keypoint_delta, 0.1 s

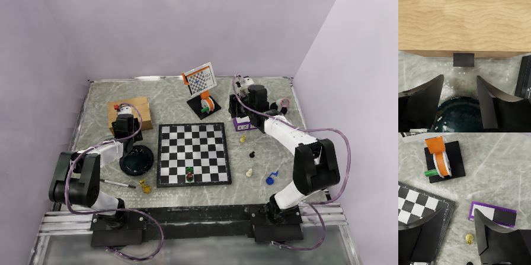R 179 788 609, -32 54 78, 93 2 37, 52. L -294 891 528, -22 63 75, 97 4 25, 56. Camera 953, 2 86 52, 100 -2 0

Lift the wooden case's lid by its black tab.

R500500500496500498504501501 L498495516510486512501491511
